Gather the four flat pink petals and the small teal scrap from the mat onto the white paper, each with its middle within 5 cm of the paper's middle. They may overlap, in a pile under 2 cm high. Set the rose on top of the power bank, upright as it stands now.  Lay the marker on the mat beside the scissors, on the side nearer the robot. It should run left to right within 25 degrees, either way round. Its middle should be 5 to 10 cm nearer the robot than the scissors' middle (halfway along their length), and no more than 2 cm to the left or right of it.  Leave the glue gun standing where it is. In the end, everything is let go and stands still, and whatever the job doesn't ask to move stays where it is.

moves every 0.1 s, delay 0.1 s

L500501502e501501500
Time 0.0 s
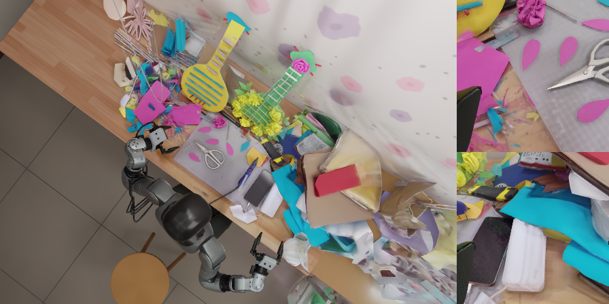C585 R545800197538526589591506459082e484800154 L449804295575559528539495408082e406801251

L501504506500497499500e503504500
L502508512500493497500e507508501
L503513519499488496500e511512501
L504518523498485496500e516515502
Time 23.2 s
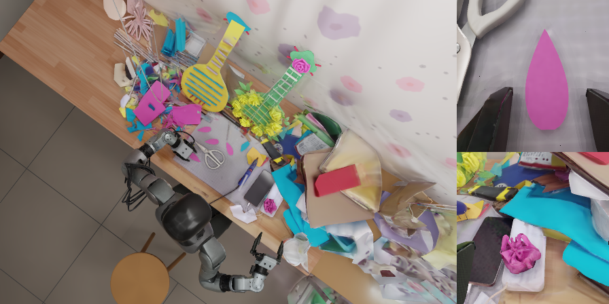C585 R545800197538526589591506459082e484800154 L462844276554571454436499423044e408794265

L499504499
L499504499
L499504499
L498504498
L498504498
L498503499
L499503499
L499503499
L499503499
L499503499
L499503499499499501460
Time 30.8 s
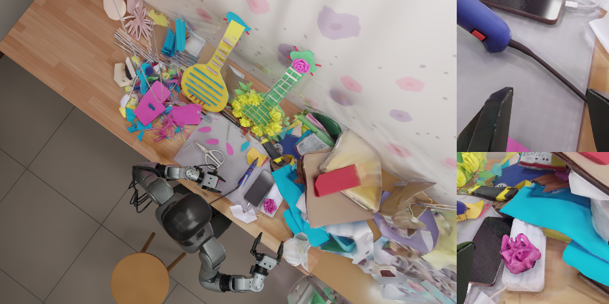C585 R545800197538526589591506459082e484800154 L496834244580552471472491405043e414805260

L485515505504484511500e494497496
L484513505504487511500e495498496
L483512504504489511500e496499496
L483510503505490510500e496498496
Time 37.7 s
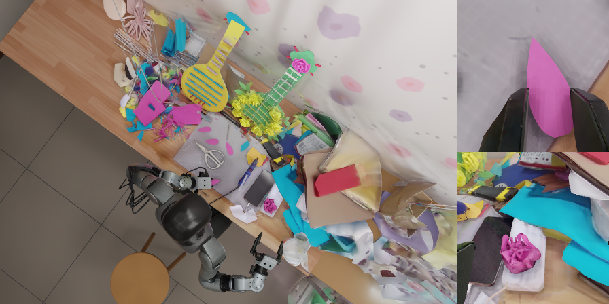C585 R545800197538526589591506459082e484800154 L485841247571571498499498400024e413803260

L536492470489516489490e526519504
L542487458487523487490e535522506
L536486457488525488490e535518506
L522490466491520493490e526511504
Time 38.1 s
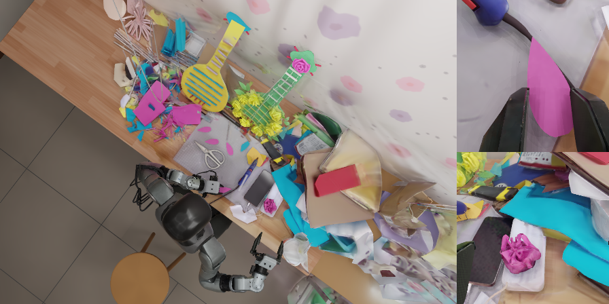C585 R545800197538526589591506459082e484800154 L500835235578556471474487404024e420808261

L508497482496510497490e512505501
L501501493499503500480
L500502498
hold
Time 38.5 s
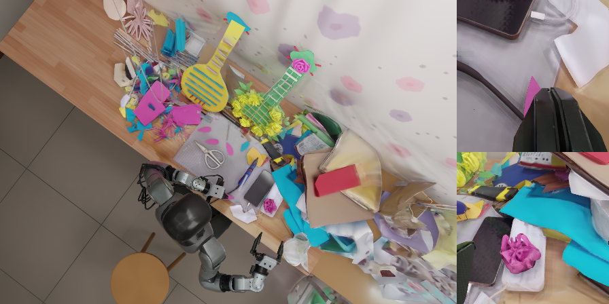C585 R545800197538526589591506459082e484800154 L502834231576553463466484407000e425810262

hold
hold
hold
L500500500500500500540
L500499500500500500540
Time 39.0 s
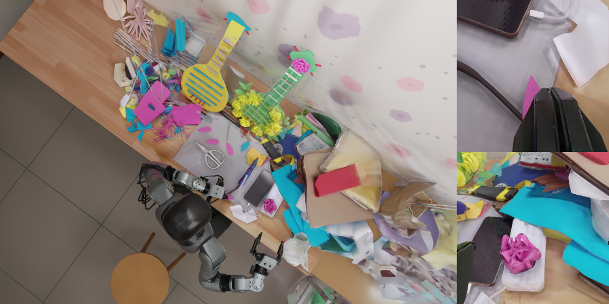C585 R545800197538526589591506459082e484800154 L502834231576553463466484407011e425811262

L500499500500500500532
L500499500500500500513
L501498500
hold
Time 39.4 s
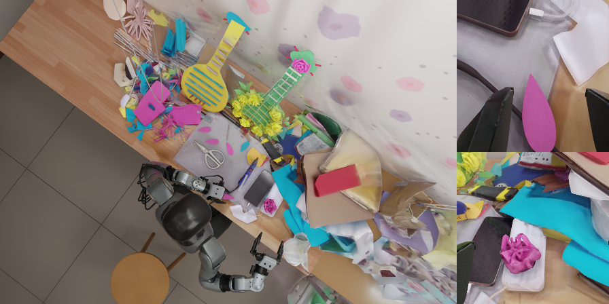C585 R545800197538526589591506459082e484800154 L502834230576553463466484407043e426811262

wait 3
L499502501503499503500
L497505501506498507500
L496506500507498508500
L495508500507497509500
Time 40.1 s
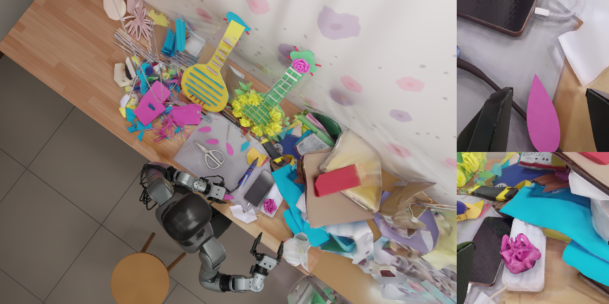C585 R545800197538526589591506459082e484800154 L502835231574559468469488406043e428812261

L495508500507497508500
L495507500507498508500
L495506501506499507500
L494507501506499507500e512503498
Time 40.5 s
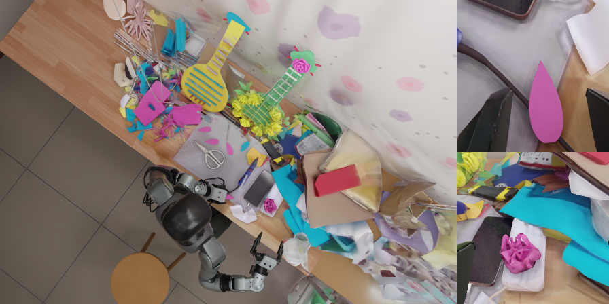C585 R545800197538526589591506459082e484800154 L501837231570567475473493404043e433815258

L495506500506498507500e512502499
L495506498505498507500
L494508497504499508500
L495507500504499507500
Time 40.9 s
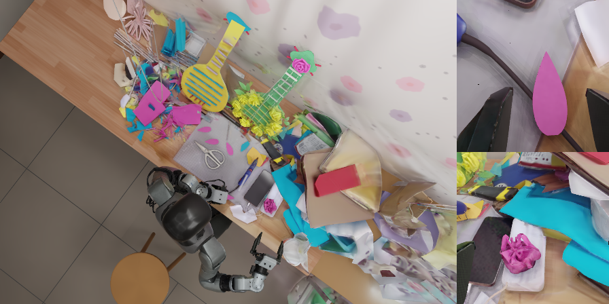C585 R545800197538526589591506459082e484800154 L500838232566573482476498403043e437816256

L495507500505499507500
L495507500505499507500e509502493
L494508500505499507500e509502495
L494508499505499507500
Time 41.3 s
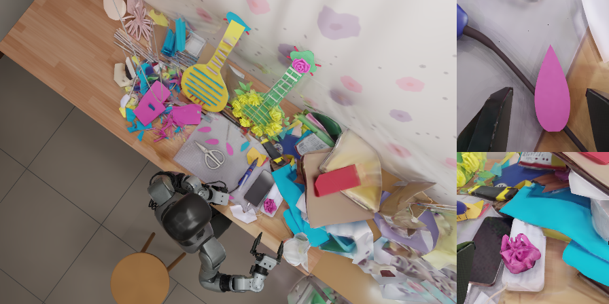C585 R545800197538526589591506459082e484800154 L500839233562578489478504402043e441817252

L495506497504499506500
L496504497502500505500
L497503497500501503500
L498502496
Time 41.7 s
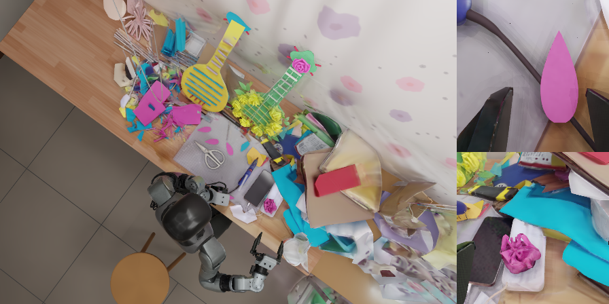C585 R545800197538526589591506459082e484800154 L499840233558581493480507402043e443818251

L499501497
L500501497
L499501497
hold
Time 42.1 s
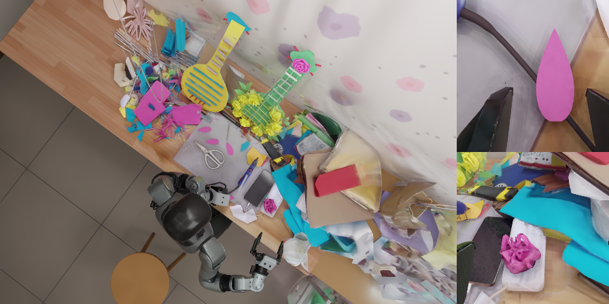C585 R545800197538526589591506459082e484800154 L499840232558581493479506402043e443818251

hold
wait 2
L500502499
L500504499
L501505500
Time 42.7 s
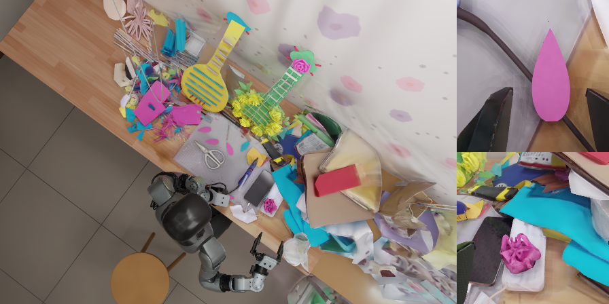C585 R545800197538526589591506459082e484800154 L498841231557581491478505402043e443817253

L501504500e500496516
L502503500e501495518
L500503498
L501502496
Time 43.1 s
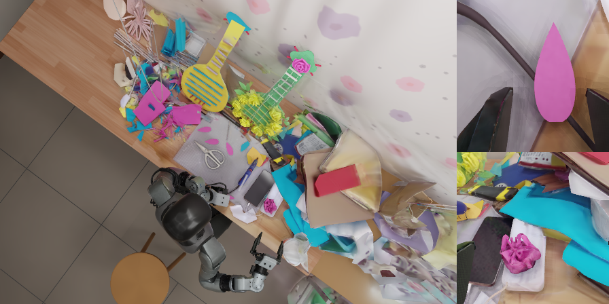C585 R545800197538526589591506459082e484800154 L499843232557581492479506402043e442816257

L501503499
L501504501e501495512
L501504502e501495513
L501504501
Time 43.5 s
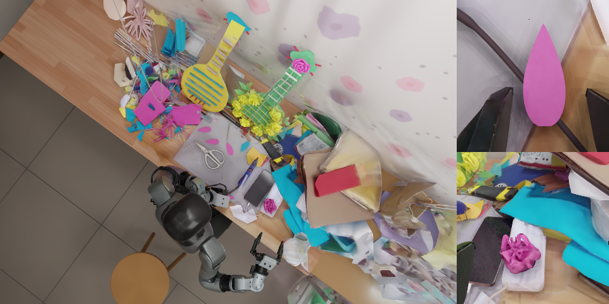C585 R545800197538526589591506459082e484800154 L499844232557582493479506403043e442816258

L501503498
L502503501
L501502502
L500502502
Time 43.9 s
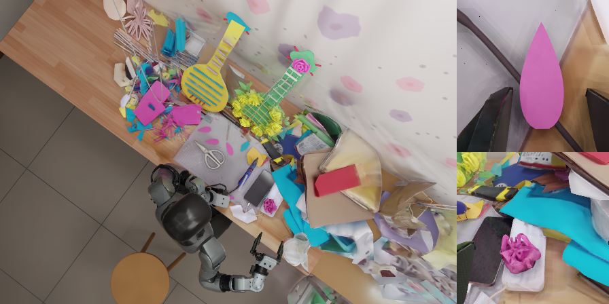C585 R545800197538526589591506459082e484800154 L499844230558581491479504402043e442815260

L500502503
L500502503
L499502503
L499502503
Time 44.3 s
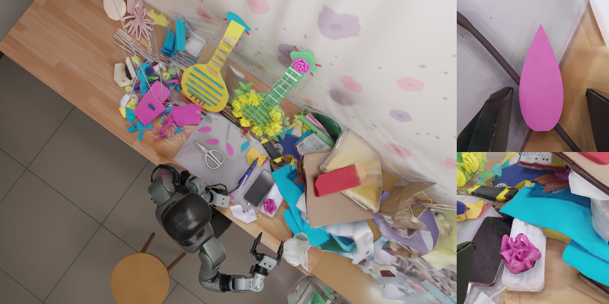C585 R545800197538526589591506459082e484800154 L499844230558581491479504402043e442815260

L499502503
L499501503
L499502503
L499502503
L500501503
L499501503
L499502502
L499500504
L498498505
L498500505
L499501502
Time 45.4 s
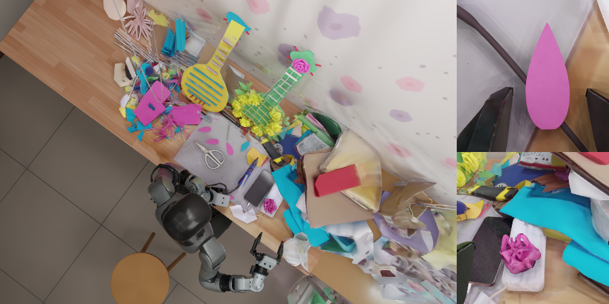C585 R545800197538526589591506459082e484800154 L499845232558581492479505402043e442815261

hold
hold
hold
hold
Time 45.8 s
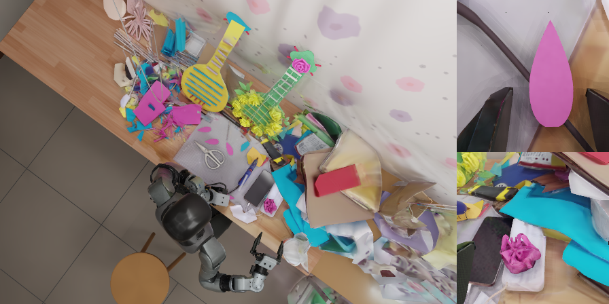C585 R545800197538526589591506459082e484800154 L499845232558581492479505402043e442814261

hold
L499501500500500500495
L499501499500500500495
L499501499500501500492
L499501498500501501492
L499501497499501501492
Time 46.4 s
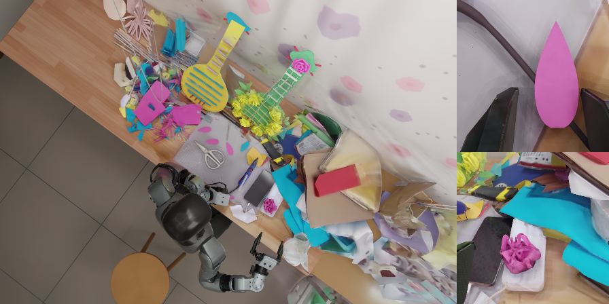C585 R545800197538526589591506459082e484800154 L499845233559580493480507402034e441814261

L499502497499501501492
L498501496498501501492
L498501495498501501492
L499496494498501501492
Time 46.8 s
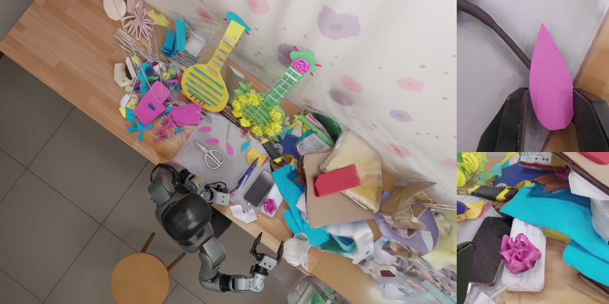C585 R545800197538526589591506459082e484800154 L500844234559580495481508402024e442814261

L499490492498502501492
L499485492498502501495
L502486495498500499495e510498504
L503490497498500499506e507497507
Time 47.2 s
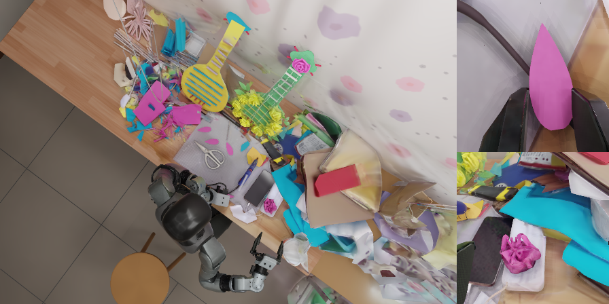C585 R545800197538526589591506459082e484800154 L499842232557582493479507403024e443815260

L502494496
L501496494
L502496496
L502496496
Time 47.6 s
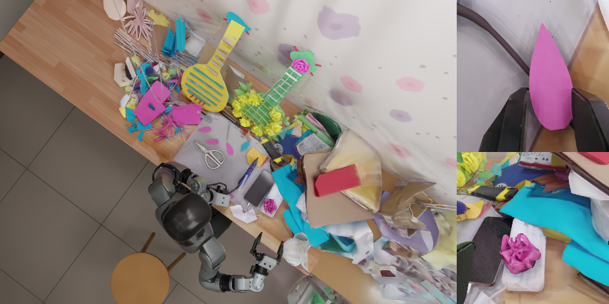C585 R545800197538526589591506459082e484800154 L499842232557582493479506402024e445814262

L502497497
L501497498
L501498499
hold
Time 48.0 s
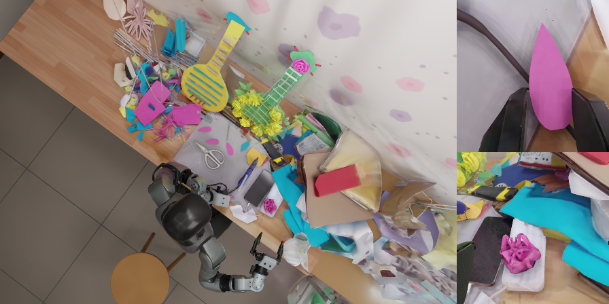C585 R545800197538526589591506459082e484800154 L499841231557581492479505402024e445814262

hold
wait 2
L504499495499503499500
L507498490498506499500
L509499487498508499500
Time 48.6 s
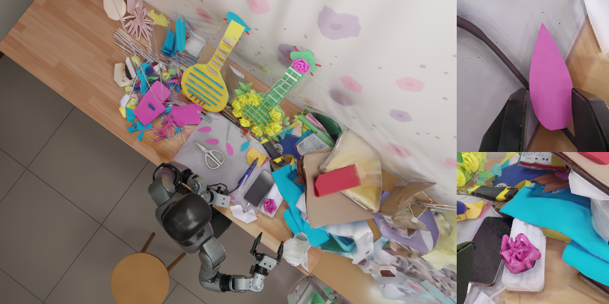C585 R545800197538526589591506459082e484800154 L500840229558580488476504403024e446814262

L509501488498509499500
L507501491498507500500e510495506
L506502492498506500500
L506503490497506500500
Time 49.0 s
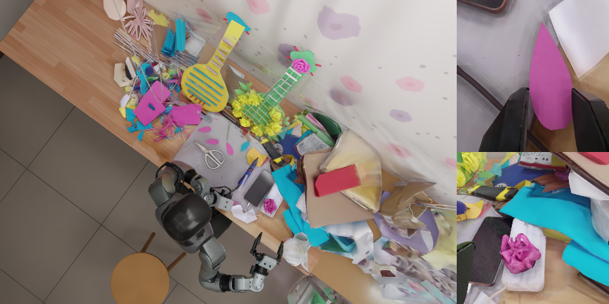C585 R545800197538526589591506459082e484800154 L504839226558579481467502406024e450813263

L507503489498506499500
L508502491498506499500
L507502492498505499500
L506503494499504499500
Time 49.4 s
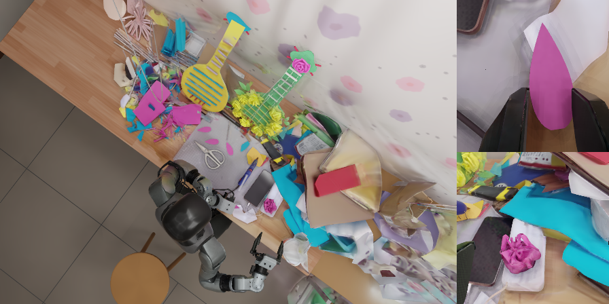C585 R545800197538526589591506459082e484800154 L505840222557578473459498409024e453812263

L505502496499503499500
L505502496499503500500
L505502496499503500500
L505503497
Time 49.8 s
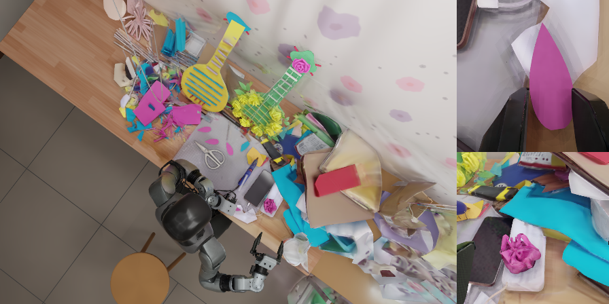C585 R545800197538526589591506459082e484800154 L507841219555577469455497411024e455811264

L505503497500502499500
L505502497499502499500
L505502498
L504502498500502499500
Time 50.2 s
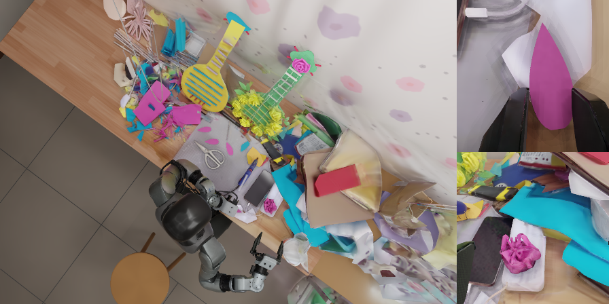C585 R545800197538526589591506459082e484800154 L508841218555577467453496412024e456811264

L504502499
L505502499500502499500
L504502499
L505501498499501499500
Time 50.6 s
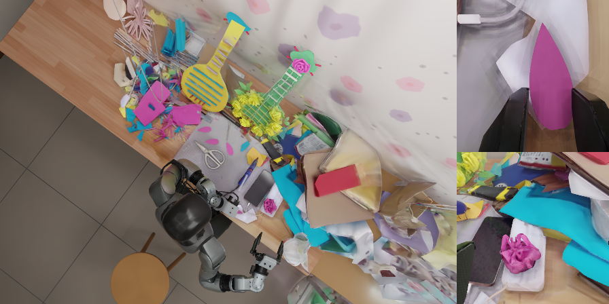C585 R545800197538526589591506459082e484800154 L509842217554576465450496413024e457811264

L504501498499501499500
L504501499500502499500
L504501499
L505501499500502499500
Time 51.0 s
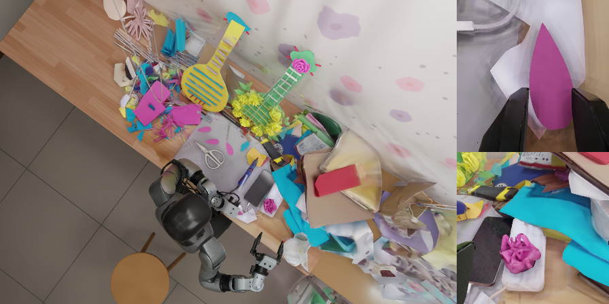C585 R545800197538526589591506459082e484800154 L509842216554576463448495415024e457810264

L505501498
L504501500
L503501501
L503500501
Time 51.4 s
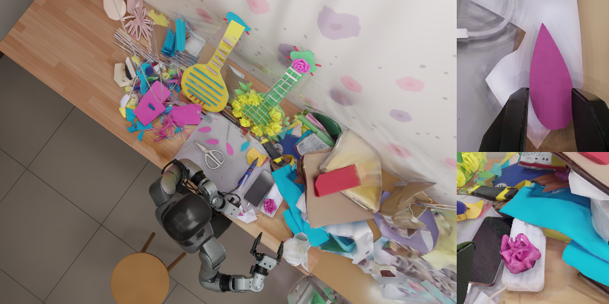C585 R545800197538526589591506459082e484800154 L510843215553575462447494415024e458810264

L502500502
L502499502
L502500502
L502500502
L502500502
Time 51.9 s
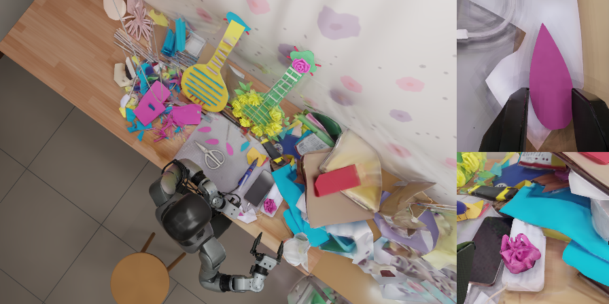C585 R545800197538526589591506459082e484800154 L510843215554575462447495415024e458810264

hold
hold
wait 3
L500499500499500500520
L500499500499500500520
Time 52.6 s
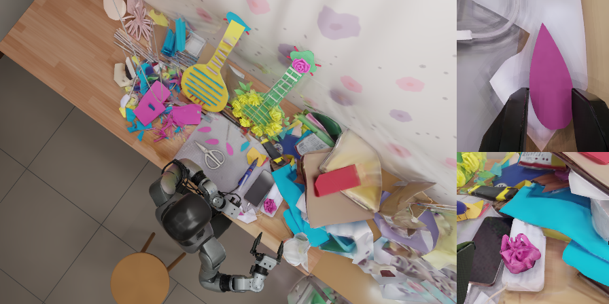C585 R545800197538526589591506459082e484800154 L511843215554575462447495415031e458810264

L500499499500501500512
L500499499
hold
hold
